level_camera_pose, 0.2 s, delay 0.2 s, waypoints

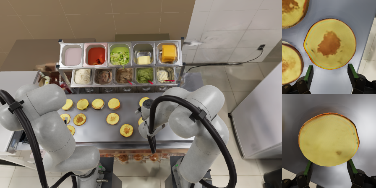R 37 1173 456, 3 100 -3, 76 0 65, 69. L -599 1176 427, 9 100 1, 20 -1 -98, 70. Camera 1189, -2 84 54, 100 2 0
R509793364503600497576500565069 L350794357509600501520499402070

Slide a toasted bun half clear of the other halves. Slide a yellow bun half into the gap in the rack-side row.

R507794366503600497576500565070 L354795357510600502520500402070
